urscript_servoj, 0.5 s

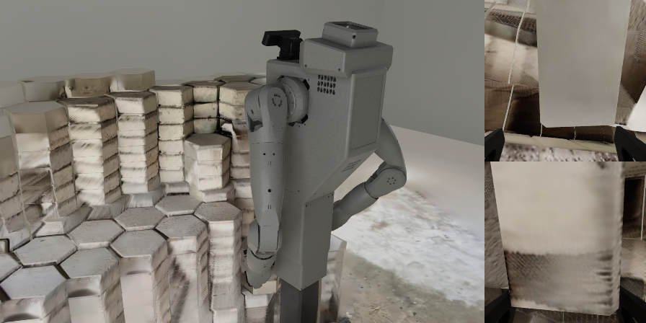R joints 26 -26 22 76 81 18 -21, 281 -164 751, 66 61 -45, 42 19 89, 76. L joints -22 17 -32 -64 -81 -16 -41, 246 42 748, 75 -64 -18, -32 -10 -94, 88. Camera -1037 1148 1836, 73 -59 -34, -63 -78 0
servoj([0.4563, -0.4620, 0.3889, 1.3232, 1.4202, 0.3131, -0.3706]) # right
rq_move(40) # right
servoj([-0.3835, 0.2973, -0.5624, -1.1153, -1.4158, -0.2780, -0.7180]) # left
rq_move(5) # left

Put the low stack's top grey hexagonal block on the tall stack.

servoj([0.4547, -0.4607, 0.3845, 1.3308, 1.4142, 0.3086, -0.3358]) # right
rq_move(157) # right
servoj([-0.3481, 0.2510, -0.5589, -1.0702, -1.4138, -0.2449, -0.6693]) # left
rq_move(1) # left
